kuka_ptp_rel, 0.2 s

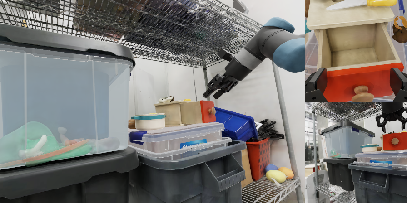R joints -215 -78 101 -158 -53 -31, 699 -150 367, 80 17 -57, 20 -98 -1, 70. Camera 276 345 287, 88 -47 12, -46 -88 -8

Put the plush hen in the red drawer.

PTP_REL {A1 7.28, A2 2.95, A3 -7.37, A4 2.45, A5 -15.24, A6 13.28}
GRIP(69.7)
